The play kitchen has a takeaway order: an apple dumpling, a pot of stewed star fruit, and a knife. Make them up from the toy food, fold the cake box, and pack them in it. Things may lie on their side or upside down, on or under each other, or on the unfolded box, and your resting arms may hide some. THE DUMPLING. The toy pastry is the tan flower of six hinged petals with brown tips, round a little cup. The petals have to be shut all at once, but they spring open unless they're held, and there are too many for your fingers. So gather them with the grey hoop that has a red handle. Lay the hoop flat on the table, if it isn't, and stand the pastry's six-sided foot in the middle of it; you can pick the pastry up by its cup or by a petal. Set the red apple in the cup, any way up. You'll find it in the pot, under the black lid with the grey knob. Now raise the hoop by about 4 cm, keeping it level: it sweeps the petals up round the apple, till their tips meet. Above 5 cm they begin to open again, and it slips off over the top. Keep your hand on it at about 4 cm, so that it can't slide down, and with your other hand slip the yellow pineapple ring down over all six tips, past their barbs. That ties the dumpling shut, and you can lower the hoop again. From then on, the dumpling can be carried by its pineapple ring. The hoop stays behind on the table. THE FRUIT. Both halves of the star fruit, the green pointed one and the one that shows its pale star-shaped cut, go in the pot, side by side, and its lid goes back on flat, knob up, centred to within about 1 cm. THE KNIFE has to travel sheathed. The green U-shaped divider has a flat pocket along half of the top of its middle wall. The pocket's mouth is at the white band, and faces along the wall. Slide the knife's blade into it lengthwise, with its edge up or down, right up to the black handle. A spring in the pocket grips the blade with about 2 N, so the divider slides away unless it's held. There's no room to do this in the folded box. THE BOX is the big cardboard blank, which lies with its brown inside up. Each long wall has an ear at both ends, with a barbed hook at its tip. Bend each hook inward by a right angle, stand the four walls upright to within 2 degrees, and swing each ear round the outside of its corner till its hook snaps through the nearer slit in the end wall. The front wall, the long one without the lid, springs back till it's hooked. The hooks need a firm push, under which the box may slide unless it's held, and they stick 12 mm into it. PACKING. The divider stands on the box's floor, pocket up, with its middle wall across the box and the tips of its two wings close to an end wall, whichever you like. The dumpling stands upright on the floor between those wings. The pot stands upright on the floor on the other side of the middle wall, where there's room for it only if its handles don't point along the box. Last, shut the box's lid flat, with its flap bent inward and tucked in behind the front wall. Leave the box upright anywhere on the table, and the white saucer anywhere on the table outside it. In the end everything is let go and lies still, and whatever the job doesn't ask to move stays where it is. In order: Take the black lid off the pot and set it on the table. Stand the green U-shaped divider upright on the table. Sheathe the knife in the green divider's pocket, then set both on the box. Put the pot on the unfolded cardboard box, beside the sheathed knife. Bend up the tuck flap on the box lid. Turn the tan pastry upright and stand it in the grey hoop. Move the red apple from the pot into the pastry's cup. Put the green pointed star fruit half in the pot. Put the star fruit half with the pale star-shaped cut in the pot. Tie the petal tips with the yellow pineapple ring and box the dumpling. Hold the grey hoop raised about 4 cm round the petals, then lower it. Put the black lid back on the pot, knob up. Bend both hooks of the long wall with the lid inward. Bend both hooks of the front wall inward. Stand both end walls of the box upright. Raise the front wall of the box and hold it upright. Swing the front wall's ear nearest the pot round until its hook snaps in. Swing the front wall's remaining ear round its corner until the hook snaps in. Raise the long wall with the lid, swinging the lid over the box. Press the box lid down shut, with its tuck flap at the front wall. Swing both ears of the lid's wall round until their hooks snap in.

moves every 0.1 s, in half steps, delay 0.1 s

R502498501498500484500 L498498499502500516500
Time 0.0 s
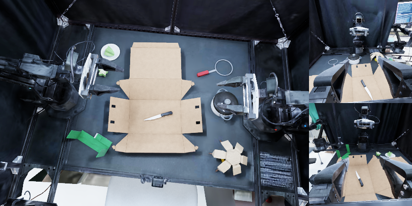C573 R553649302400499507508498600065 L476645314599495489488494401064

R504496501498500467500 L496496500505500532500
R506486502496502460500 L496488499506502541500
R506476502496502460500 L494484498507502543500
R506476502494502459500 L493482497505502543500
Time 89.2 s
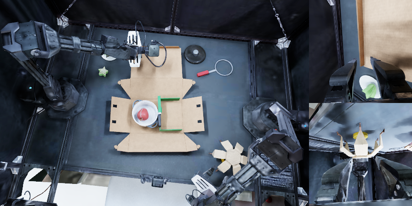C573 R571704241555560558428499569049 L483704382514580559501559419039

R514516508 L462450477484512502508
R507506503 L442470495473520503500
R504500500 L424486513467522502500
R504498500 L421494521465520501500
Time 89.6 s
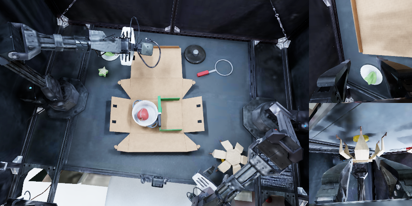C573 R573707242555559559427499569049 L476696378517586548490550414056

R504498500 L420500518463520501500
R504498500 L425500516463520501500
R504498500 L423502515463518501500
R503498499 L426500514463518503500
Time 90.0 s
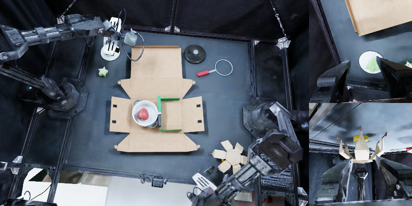C573 R573707242555559559427499569049 L461697381519595527475531408056

R503496499 L433496517463518501500
R503496499 L443492519468518498500
R503496499 L456496515475514499500
R503496499 L472510513483510500500
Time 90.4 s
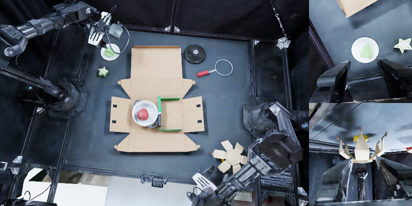C573 R573707242555559559427500569049 L448697384518598503462510408056

R503496497 L486520508487508499500
R503496499 L493524506492506499500
L495522509494504500500
L495518507494504498500
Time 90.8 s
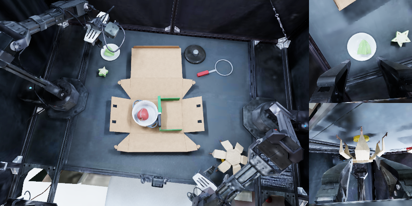C573 R573707242555559559427500569049 L445700385517599497459504409056

R502496501 L493518506494504498500
L493516506494504498500
L494518504494504500500
R500496500 L496514505
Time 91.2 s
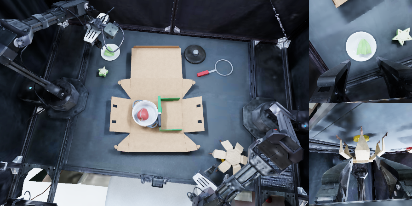C573 R573707242555559559427500569049 L444703385517598494457502410056

L499510504
L499506502
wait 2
L499504502
hold
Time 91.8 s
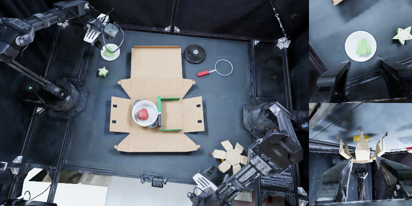C573 R573707242555559559427500569049 L444704385516598493457501410056

hold
hold
hold
hold
